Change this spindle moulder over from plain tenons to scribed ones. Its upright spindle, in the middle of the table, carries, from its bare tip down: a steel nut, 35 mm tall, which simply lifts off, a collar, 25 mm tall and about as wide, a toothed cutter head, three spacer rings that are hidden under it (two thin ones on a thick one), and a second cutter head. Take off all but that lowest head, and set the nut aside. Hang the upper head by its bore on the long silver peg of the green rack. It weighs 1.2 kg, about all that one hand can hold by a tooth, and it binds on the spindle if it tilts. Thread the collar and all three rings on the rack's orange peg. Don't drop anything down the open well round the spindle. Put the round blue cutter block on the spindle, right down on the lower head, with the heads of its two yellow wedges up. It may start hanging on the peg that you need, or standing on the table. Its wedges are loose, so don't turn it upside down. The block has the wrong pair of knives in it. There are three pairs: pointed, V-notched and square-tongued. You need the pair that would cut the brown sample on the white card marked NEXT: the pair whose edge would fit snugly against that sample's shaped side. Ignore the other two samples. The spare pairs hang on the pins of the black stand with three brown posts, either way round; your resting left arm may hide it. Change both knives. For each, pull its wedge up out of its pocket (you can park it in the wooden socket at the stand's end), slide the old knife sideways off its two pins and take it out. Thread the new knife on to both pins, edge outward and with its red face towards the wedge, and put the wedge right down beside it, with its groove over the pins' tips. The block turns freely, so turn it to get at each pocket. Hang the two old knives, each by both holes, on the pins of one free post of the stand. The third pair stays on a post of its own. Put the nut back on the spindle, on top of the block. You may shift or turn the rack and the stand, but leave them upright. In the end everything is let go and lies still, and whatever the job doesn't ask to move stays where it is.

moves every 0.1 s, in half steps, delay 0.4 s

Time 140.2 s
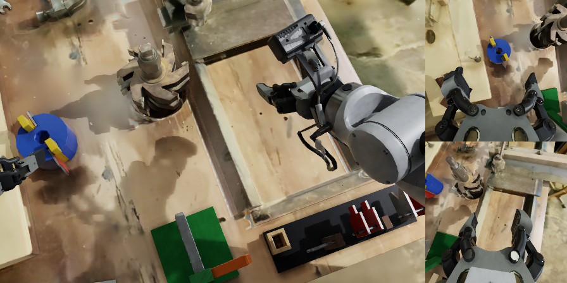C571 R527649332453560564582503557072e615653260 L418654297492577563598496517121e414641188

R448504507501492503500e478488523 L503516523487492499500
R436508510502490501500e470486528 L500524529482488496500
R426510512501486498500 L508530536478488494500e502460569
R448506507500490500500 L504516526486492498500e492458542
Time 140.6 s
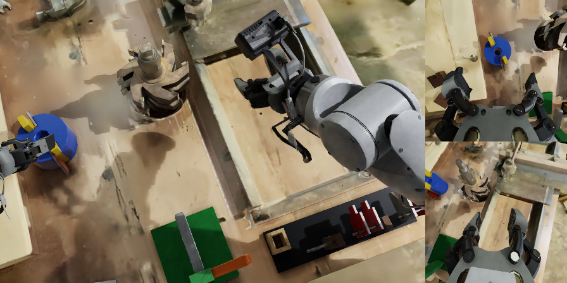C571 R516650334449561561578503563060e609651265 L419659302491585552597495525121e412636199

R448504507501492503500 L496516523486494498500
R436508510502490501500 L495524524482490496500
R424510512502488501500 L500532529478488494500
R448504507502492501500 L500518520486492496500
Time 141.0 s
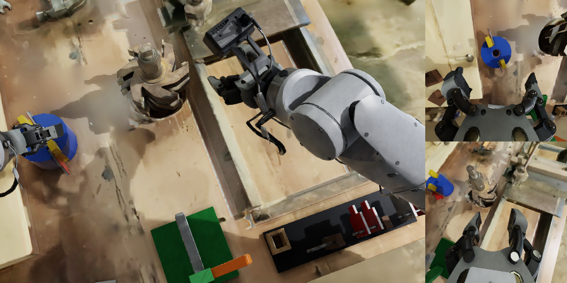C571 R504652336445560558573502568060e602650269 L420664307490591540595496532121e412630208

R450508508502492501500 L493520516486492496500
R438510511502488501500 L491530516481490494500e519464550
R424514512503488499500 L491536520477488494500e529458562
R453506507502492501500 L491516516486492498500
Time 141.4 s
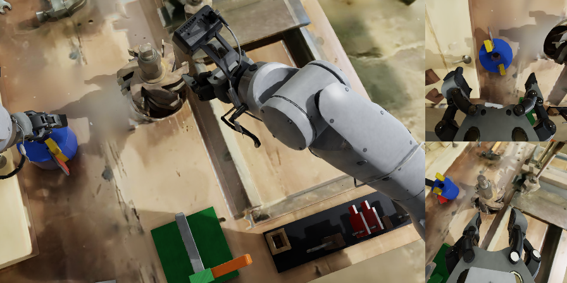C571 R493653338440559555568502573060e594649272 L419669312490595528592498539121e414624218

R464514512 L497502507
R466522522
R465526519 Le491478500
R475516511 Le489472499
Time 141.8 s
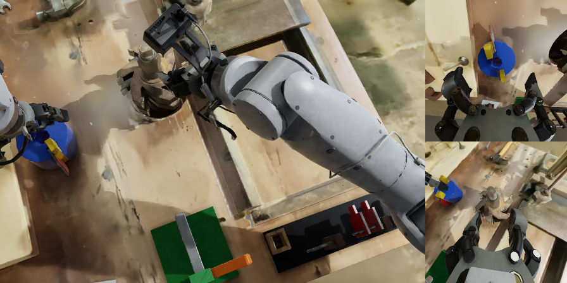C571 R482655341437558551563500578060e586648274 L418675315493599515589499545121e417618226

R482512510 L491498500
R482512510
R482512510
R485510509 L503502499e491474500
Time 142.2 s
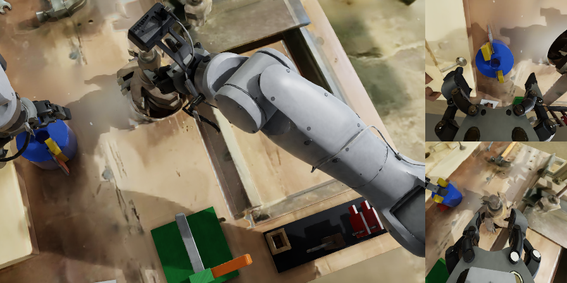C571 R476659344436557551563501578060e581647274 L418676315494599514589499545121e417616228

R488508508 Le491468500
R489508506 L492496498
R489508504
R489508504
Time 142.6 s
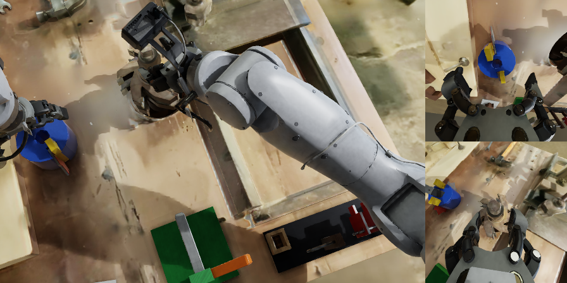C571 R473662346436557551563501578060e578646274 L418676315494599514589499546121e417614228

R491506505
R495502502 Le496476500
Le496478500
L494498499
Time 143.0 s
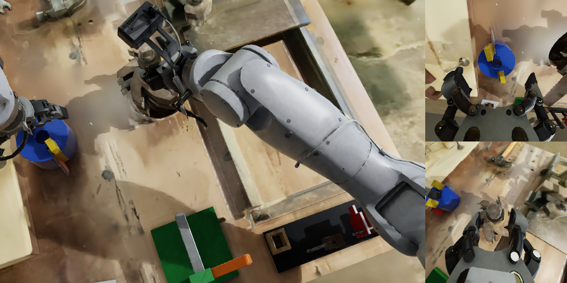C571 R471663348436557551563501578060e576646275 L418675315493599514589500546121e416611228

hold
L503504499
L503504499
hold
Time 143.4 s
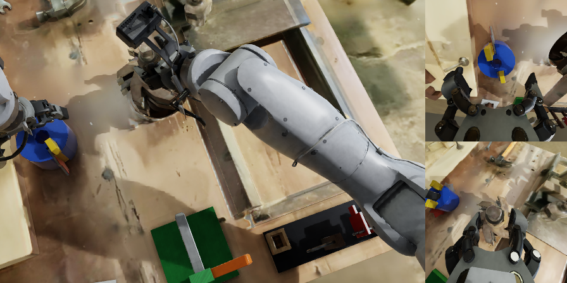C571 R470664348436558551563501578060e575645275 L418675315493599514589500546121e415609228

hold
hold
hold
hold
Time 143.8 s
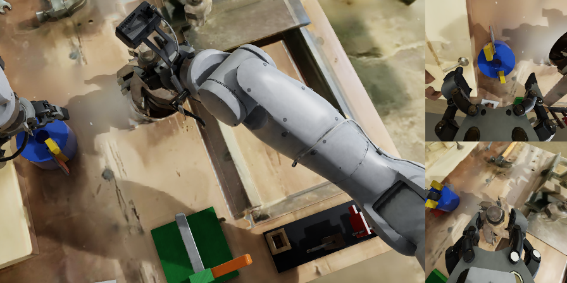C571 R470664348436557551562501578060e575645275 L418676315493599514589500546121e415608228

R500502500500500500460 L498520499
R500500500500500500460 L498542499
R500500500500500500460 L502554496
R500500500500500500460 L506552496
